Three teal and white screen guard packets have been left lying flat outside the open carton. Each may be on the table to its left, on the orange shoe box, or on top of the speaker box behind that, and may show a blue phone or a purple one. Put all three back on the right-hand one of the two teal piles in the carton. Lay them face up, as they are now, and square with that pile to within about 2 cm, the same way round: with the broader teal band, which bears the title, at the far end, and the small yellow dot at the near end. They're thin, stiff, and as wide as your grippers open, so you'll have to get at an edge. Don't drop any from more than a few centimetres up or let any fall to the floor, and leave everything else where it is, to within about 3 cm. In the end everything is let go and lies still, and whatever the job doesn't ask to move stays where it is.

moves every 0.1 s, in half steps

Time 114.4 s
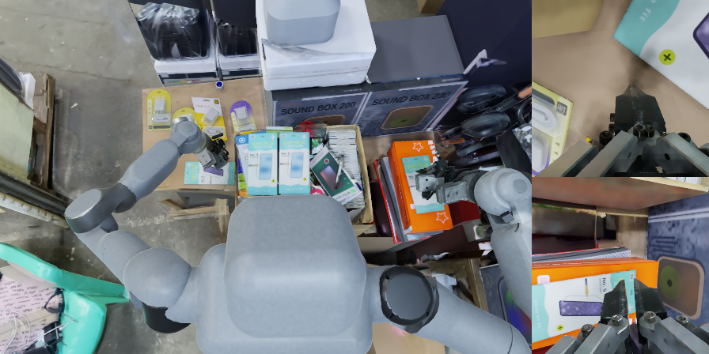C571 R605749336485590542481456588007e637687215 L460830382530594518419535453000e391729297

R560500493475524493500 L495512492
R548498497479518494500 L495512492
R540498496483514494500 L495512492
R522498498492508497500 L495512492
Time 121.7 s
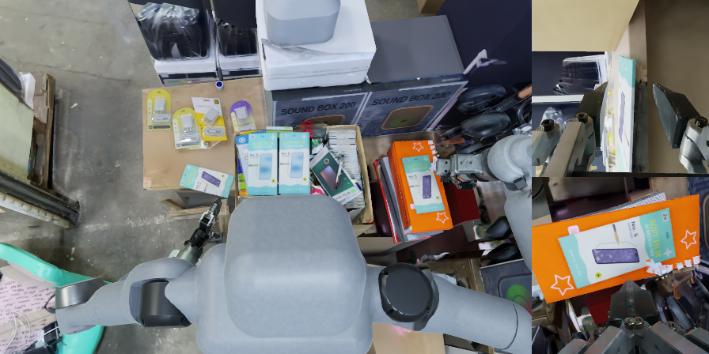C571 R621750333500598520500480598000e643681230 L456828339542514589494599487039e385739246

L511498525
L508500519500500500489
L508502519500500500489
L508500519500500500492
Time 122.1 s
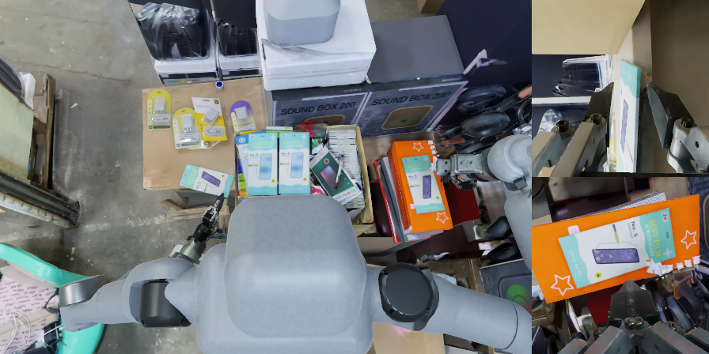C571 R621750333500598520500480598000e643681230 L459828344542514590494599487029e386741248

L506500517
L506500515
L508500517
L505500511
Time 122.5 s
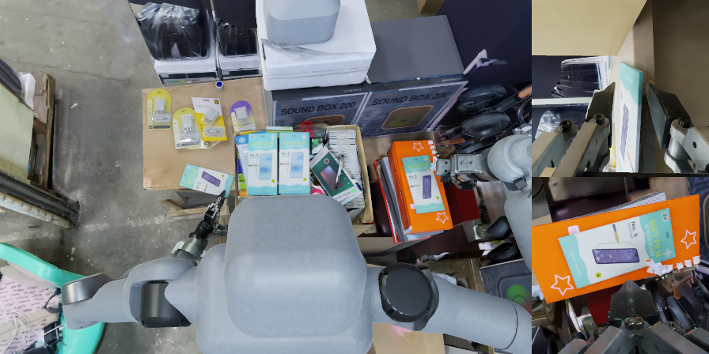C571 R621750333500598520500480598000e643681230 L460828347542514590494599487027e387742249

L503500508502500500473
L503500506500500500473
L502500504500502500484
L500500504
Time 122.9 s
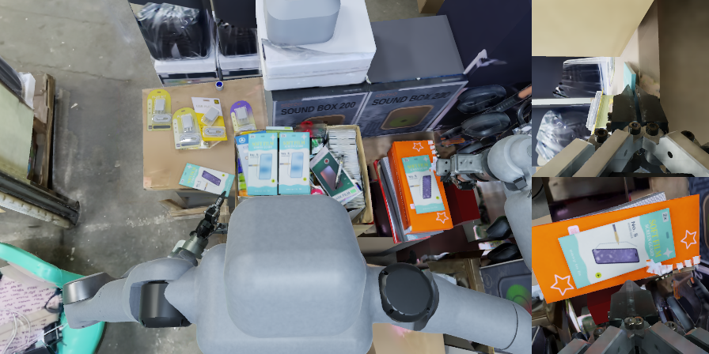C571 R621750333500598520500480598000e643681230 L460827348542513590495599488003e388742249

L498504500
L498504500
L498504500
L498504500
L498504498
L500504498
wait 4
L495462492
L492420487
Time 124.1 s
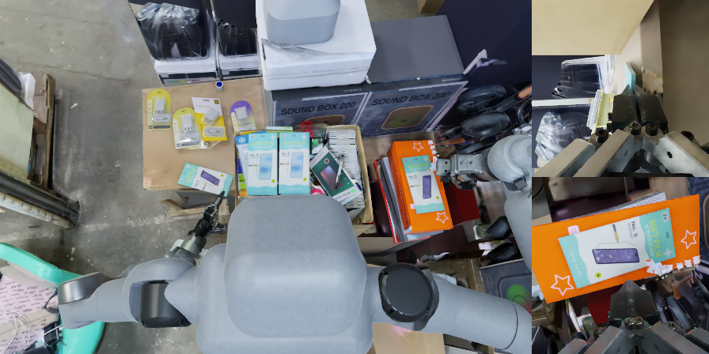C571 R621750333500598520500480598000e643681230 L458825347542516589492599486003e384738249

L494386487502508500499
L505372493504516498499
L500370498504522500499
L500368502504526500499
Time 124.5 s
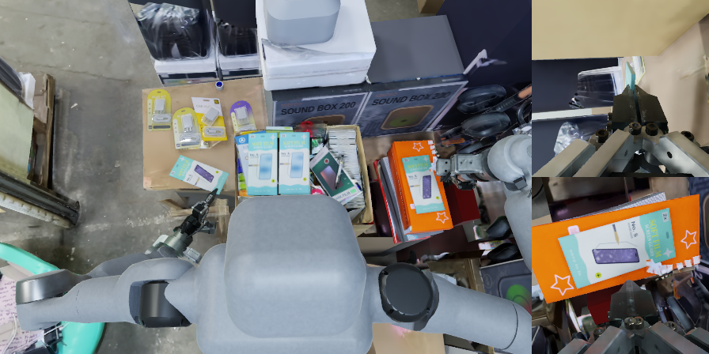C571 R621750333500598520500480598000e643681230 L456804344552519583488598485003e372717250

L498366504504528502499
L498366504504528502499
L498366502504528500499
L498368502504528502499
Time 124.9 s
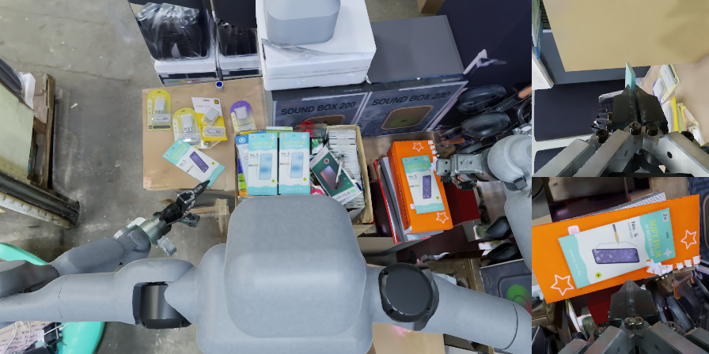C571 R621750333500598520500480598000e643681230 L452781343567521571482598487003e366691251

L498372502504528502499
L500374502504528502499
L510386499504528502499
L518394498504528502499
